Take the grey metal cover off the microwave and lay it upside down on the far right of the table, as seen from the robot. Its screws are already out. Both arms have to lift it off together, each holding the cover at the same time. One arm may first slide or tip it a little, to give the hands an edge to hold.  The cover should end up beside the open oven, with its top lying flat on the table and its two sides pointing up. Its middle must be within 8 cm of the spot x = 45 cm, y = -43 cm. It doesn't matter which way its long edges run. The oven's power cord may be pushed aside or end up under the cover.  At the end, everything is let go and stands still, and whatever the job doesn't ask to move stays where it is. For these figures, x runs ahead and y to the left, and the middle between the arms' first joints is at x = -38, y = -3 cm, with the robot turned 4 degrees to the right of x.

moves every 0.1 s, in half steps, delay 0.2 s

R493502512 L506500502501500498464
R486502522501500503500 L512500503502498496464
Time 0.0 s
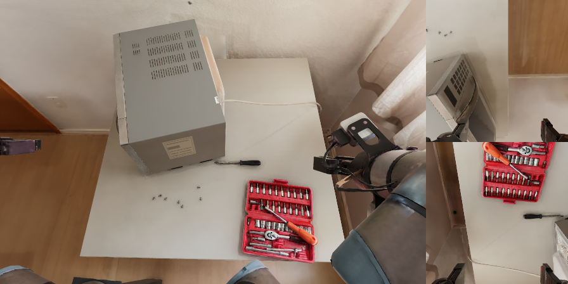C563 R564628301503588548400500507088 L384625314505587550400501508088

R470506550503498508500 L526502506502496490464
R457510575503496512500 L539502510504494486490
R436514610505494519500 L557504513505490478476
R419518640507494525500 L571506517507488473490
R405520664508492527500 L585506521510486467500
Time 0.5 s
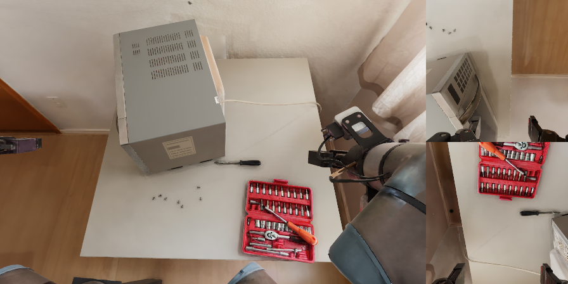C563 R561629306500587549400497506088 L386625315507586550400504507056

R393524681508492532500 L594508525509486463500
R387526689510492533500 L599508527510484461500
R381528695511492535500 L601510528511484459500
R378532696510490537500 L602512530511484459500
R378534696510490537500 L602512530511482459500
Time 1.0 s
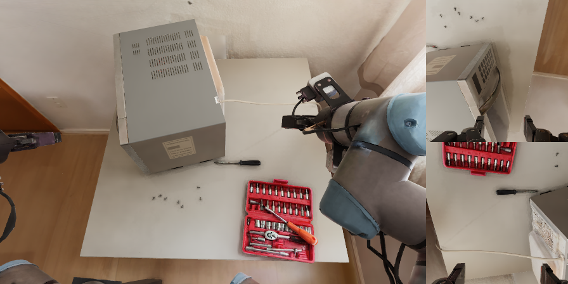C563 R548632330486584552402482502088 L399626318517582555402521500051

R376538695510490537500 L603516535512482457500
R376540695510490537500 L604518537512482457500
R375544692510490537500 L603524544512482457500
R374550690510490537500 L604528546510482456500
R377556683511490535500 L602534552511484459500
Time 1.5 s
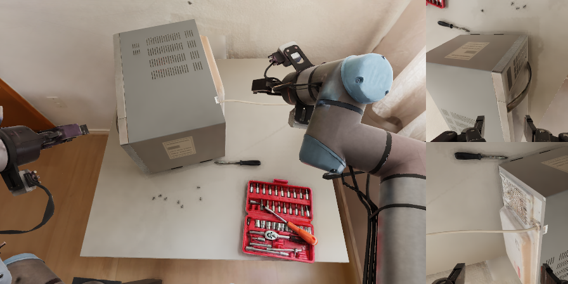C563 R530637359468577555407464496088 L414628323529573562409542493051

R378560676509492534500 L598538555510484461500
R385566660509492530500 L592542559509486463500
R390568647508492527500 L587546561509486465500
R400570629507494525500 L579546560507488468500
R408568615506494522500 L573546559508488471500
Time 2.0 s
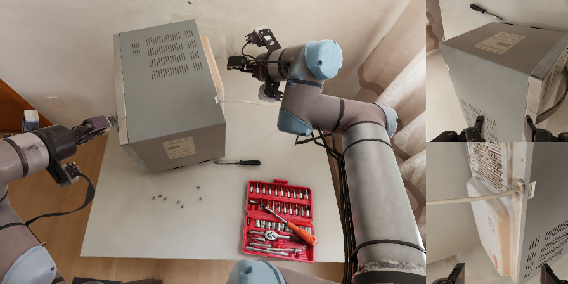C563 R512646387452566557415448490088 L429633331538562569421560489051

R419564598505496519500 L564544555506490474500
R427560584506496518500 L557542550506490476500
R440552570505496513500 L547536544504492480500
R449546559504496510500 L540532539504492484500
R460536544503498508500 L531526530503494488500
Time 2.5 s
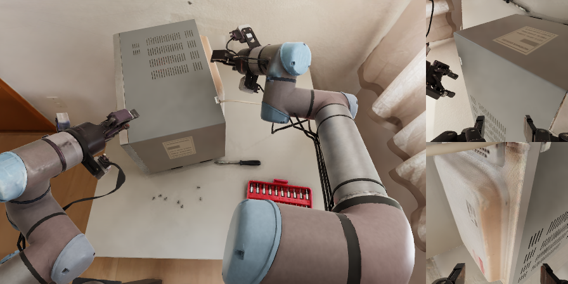C563 R499655404444559558422439486088 L440640340542554573432572487051

R469528532501498507500 L523520523502496490500
R480518522 L515514515500498494500
R487512514 L509508508
R492506508 L505504504
R496504505 L503502503
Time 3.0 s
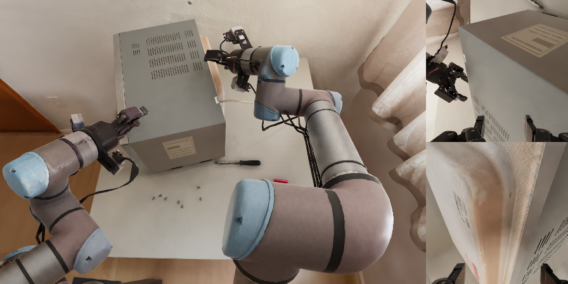C563 R494660410440555558425436484088 L444643344543550575437576486051

R497502503
hold
hold
hold
hold
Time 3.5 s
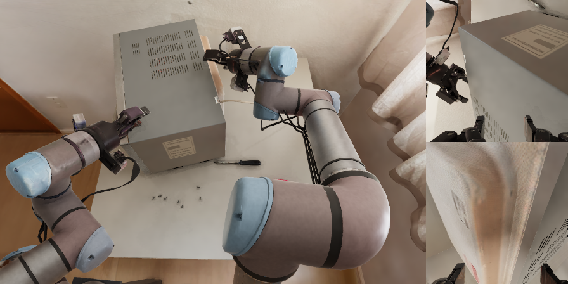C563 R493661411440555558425436484088 L445644345544550575437577486051

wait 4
R492502499
R485506500
R483514499
R483522499
R487528499
R492528499
R494524500
R498520499
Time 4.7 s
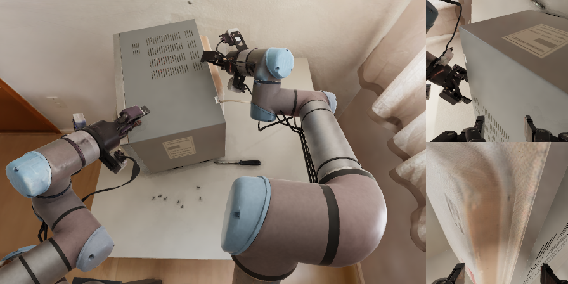C563 R491663411440555558425436483088 L445644345544550575437577486051

R498514499
R500510500
R500508500
R500506500
R500504500
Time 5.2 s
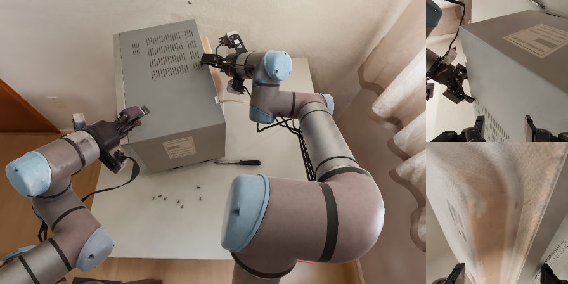C563 R490665411440555558425436483088 L445644345544550575437577486051

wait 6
R504506500500498506500
R510508502498498510500
R520510504495498522500
R532512507494500530500
R536512507492502529500
R540512508490502533500
R540512508490502533500
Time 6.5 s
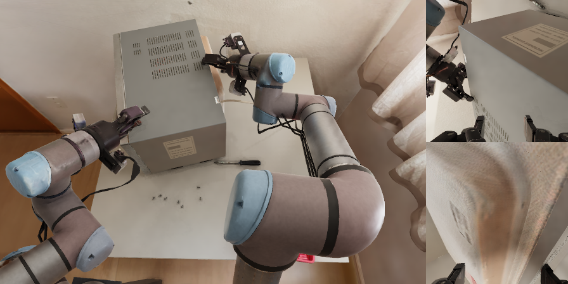C563 R491666411435550557431430483088 L445644345544550575437577486051

R540510508490500533500
R539510510491500531500
R537510509492500529500
R535508509493502527500
R539508510491502531500
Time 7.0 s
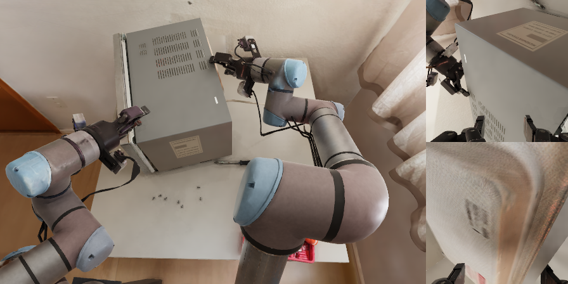C563 R495666412428542555443419486088 L445644345544550575437577486051

R539508510493502527500
R534508508494502524500
R529508508493502521500
R531506509495502522500
R529508508494502519500
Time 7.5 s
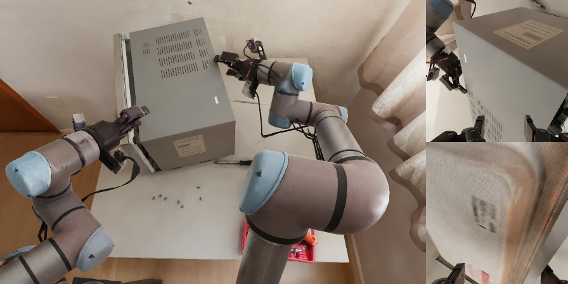C563 R498667413423534554453413488088 L445644345544550575437577486051

R529508508494500519500
R531508509493500521500
R531508509495502517500
R526508506496502514500
R526508506496502514500
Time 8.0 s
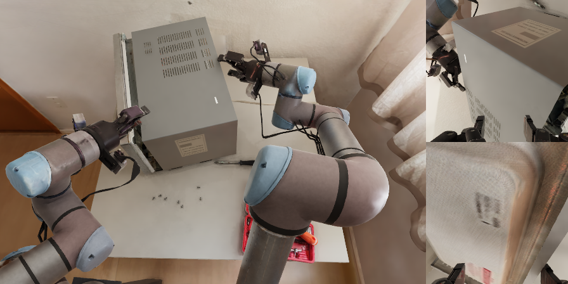C563 R501667413420529553460409490088 L445644345544550575437577486051

R524508506497502512500
R519508506495502511500
R517506505496502509500
R517504505496502509500
R516504504497500507500
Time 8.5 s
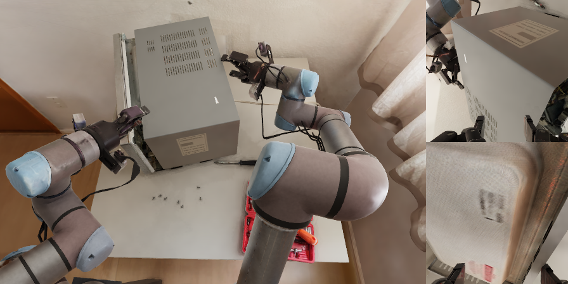C563 R503668413419524553466406491088 L445644345544550575437577486051

R516504504497500507500
R516504504497500507500
R516504504497502507500
R511500505499500508500
R507496503
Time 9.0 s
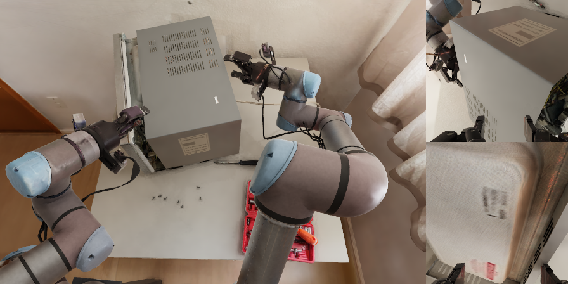C563 R505669414418522553470405493088 L445644345544550575437577486051

R506498502
R506500502
R504500502
R504502502
hold
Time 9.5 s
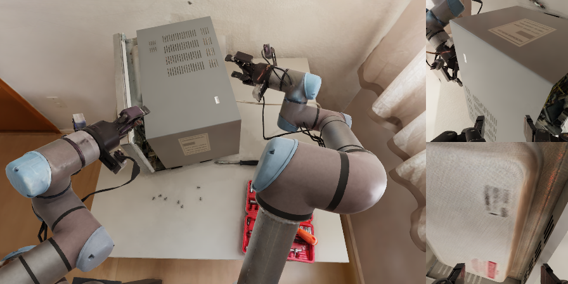C563 R505669414417520553473404494088 L445644345544550575437577486051

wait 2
R502500501
hold
R502504501
R502506501
R500510500
R500512500
R500512500
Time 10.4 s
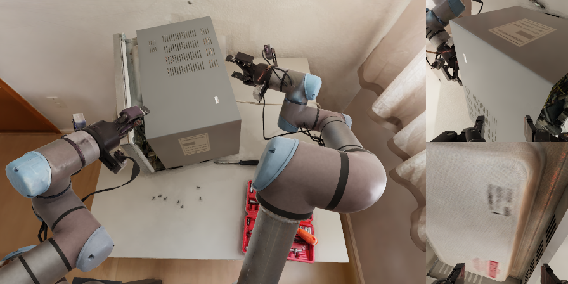C563 R506670414417519553473404494088 L445644345544550575437577486051

R500510500
R500508500
R500506500
hold
hold
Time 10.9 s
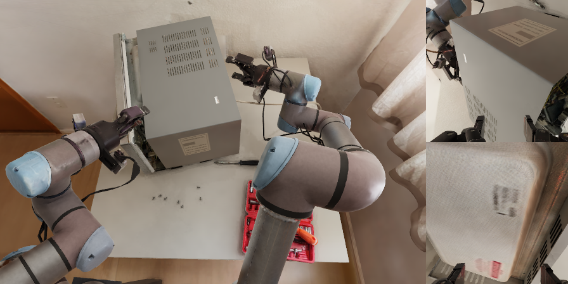C563 R506671415417519553473404493088 L445644345544550575437577486051

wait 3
R504492500499502497500
R508484501
R509470499500502494500
R507452499501502492500
R493452495503500488500
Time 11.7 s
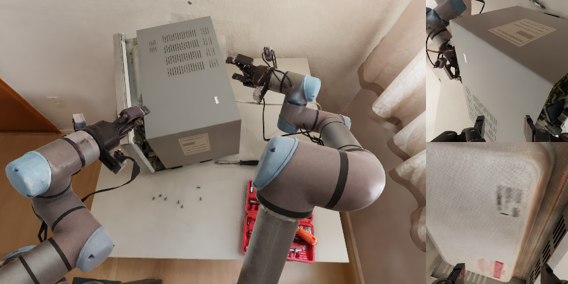C563 R506672415418520553473404494088 L445644345544550575437577486051

R482454492504500486500
R464466487504500486500
R448476480504500486500
R448490480503500488500
R449502481504500491500
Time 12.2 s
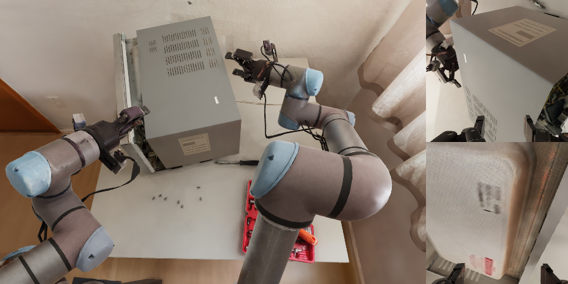C563 R505666414419524554467406493088 L445644345544550575437577486051

R462510486502500494500
R472516490
R483516495
R488516497
R492514499
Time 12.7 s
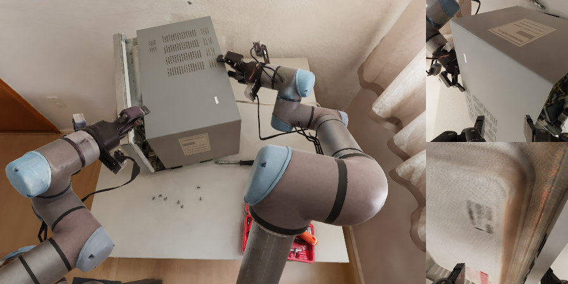C563 R499666412420527554463407492088 L445644345544550575437577486051

R496512498
R496508498
R496508498
R496508498
R496506498
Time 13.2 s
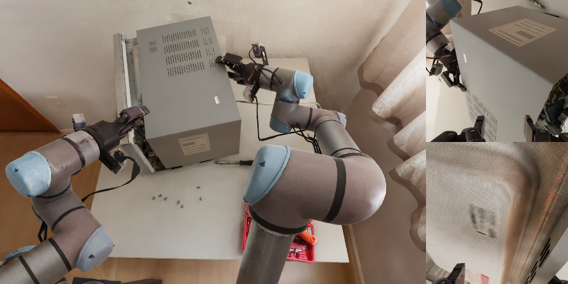C563 R498667411420526554463407491088 L445644345544550575437577486051

R496506498
R496506498
R498506499
R498506499
R504506502497500503500
R507506503498500506500
R508506501498500506500
R512506503498500506500
R516506504498500506500
R517506505498500506500
R519506506498500506500
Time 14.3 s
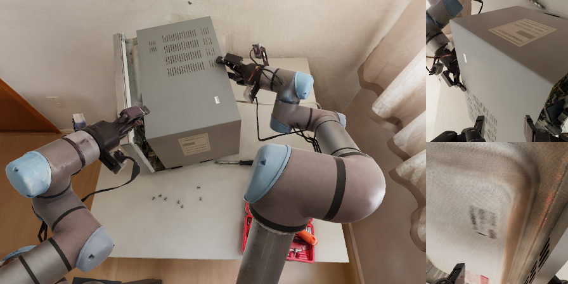C563 R499667411419525554465407491088 L445644345544550575437577486051

R517508505498502506500
R517506505496502505500
R515506506496502505500
R515506506
R513506505
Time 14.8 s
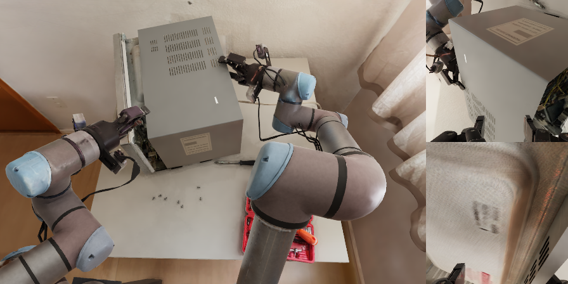C563 R500667412418523553468406492088 L445644345544550575437577486051

R513506505498502504500
R513506505
R513506505498502504500
R513506505498500504500
R512506503498500506500
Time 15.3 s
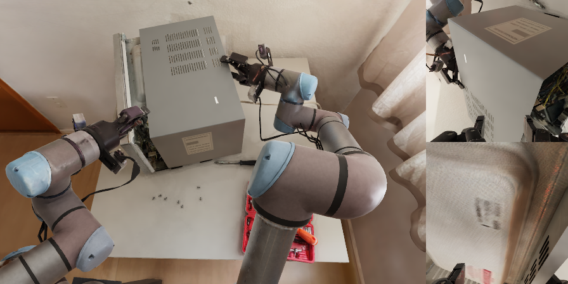C563 R502668412418522553470405492088 L445644345544550575437577486051

R512506503
R512504503
R511504505
R509504504
R507504503
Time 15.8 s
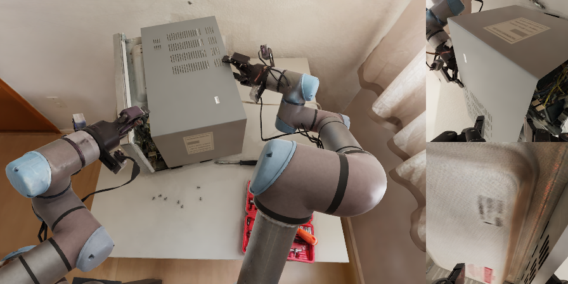C563 R503668412418520553472404493088 L445644345544550575437577486051

R506504502
R506504502
R504504502
R504504502
R503506503
R503506503
R503506503
R503506503
R504504502
R504504502
R504508502497502501500
R504512502
R502518501
R502522501497502503500
R502524501
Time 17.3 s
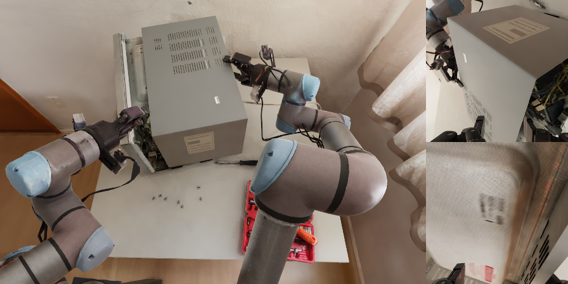C563 R504668412417520553473404493088 L445644345544550575437577486051

R502522501
R502518501
R502518501
R502516501
R500500500500500500500
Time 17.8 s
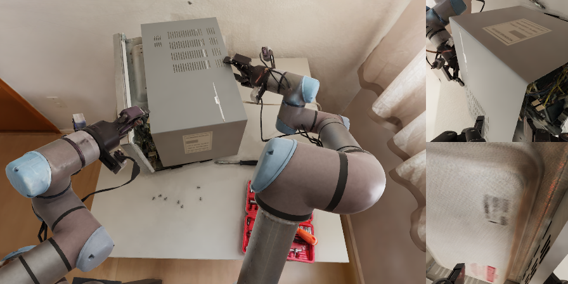C563 R504669412418519553473404493088 L445644345544550575437577486051

hold
R498490504
R499482508
R500474511
R500464511
R499468508
R498476506
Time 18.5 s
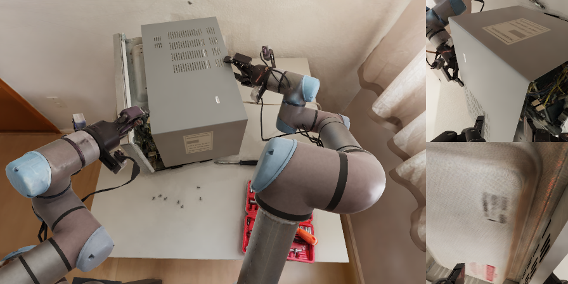C563 R504668413417519553474404493088 L445644345544550575437577486051

R498482504
R497486501
R497490501
R498494499
hold
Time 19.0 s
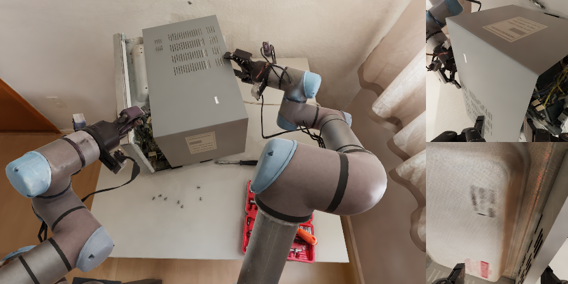C563 R504665414418519553474404493088 L445644345544550575437577486051

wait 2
R500504500
R500504500
R499496497500502500494
R497490492498502499494
R495478487498504499478
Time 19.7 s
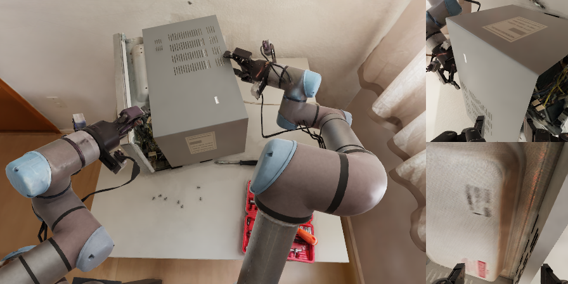C563 R504664414418519553473404493088 L445644345544550575437577486051

R490464483498504499478
R490464483498504499461
R492466483498504499462
R494476489498504499460
R497484492498502499460
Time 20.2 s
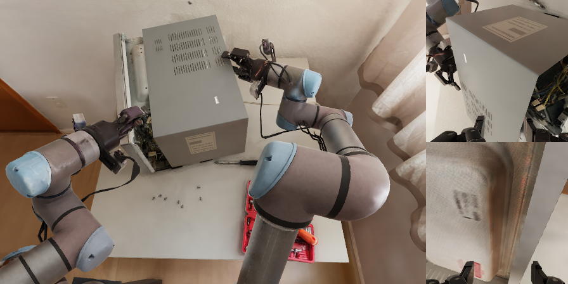C563 R503661412419520555473404494068 L445644345544550575437577486051

R497492497498502499460
R499496497500500500460
R500498500499500502468
R500498500499500502474
R500500500499500502482
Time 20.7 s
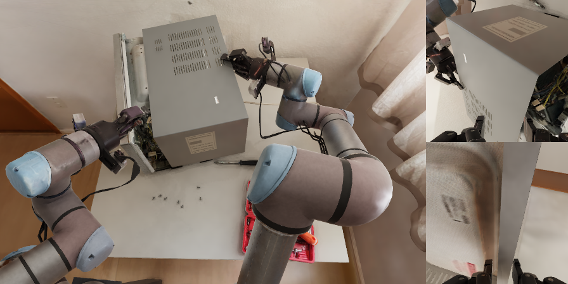C563 R502659411419520556473404495023 L445644345544550575437577486051

R500502500500500500482
R500502500500500500483
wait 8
R501500503
R503500503500496500490
R502498505
R503498508500492500490
R503496508500492500490
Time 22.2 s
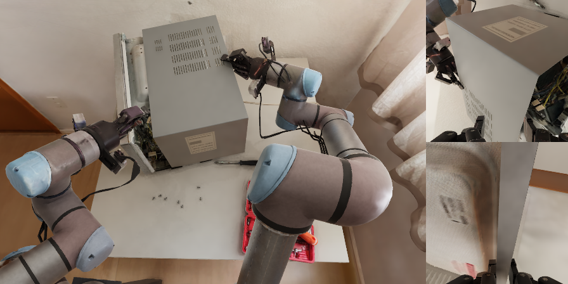C563 R502658411419520555473404495018 L445644345544550575437577486051

R503496508500492500490
R504496506
R503496503
R504498502
R504498502
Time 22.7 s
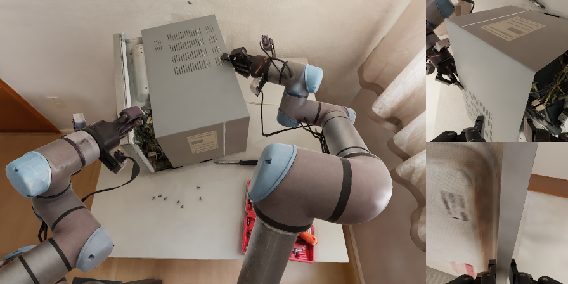C563 R502658412417520552473404494018 L445644345544550575437577486051

hold
hold
hold
hold
hold
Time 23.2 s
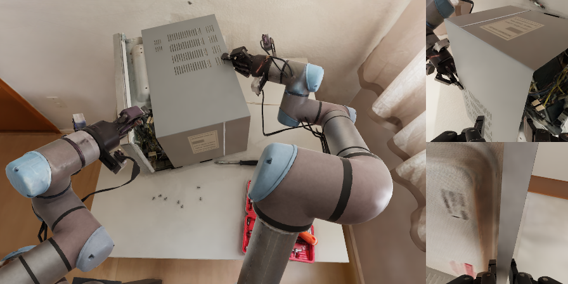C563 R503658412416520551474404494018 L445644345544550575437577486051

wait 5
R499500497
R500500496
R500500494
R500500494
R500498494
R500498496
R498498495
R497498497
hold
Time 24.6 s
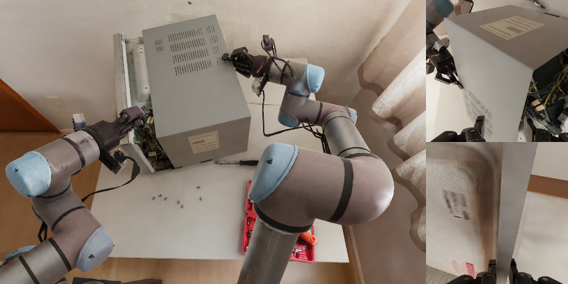C563 R503658412417520552473404494018 L445644345544550575437577486051

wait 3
R498498499500496500490
R498500499500492500490
R498500499500492500514
R499502502500494500505
R503508503500498500540
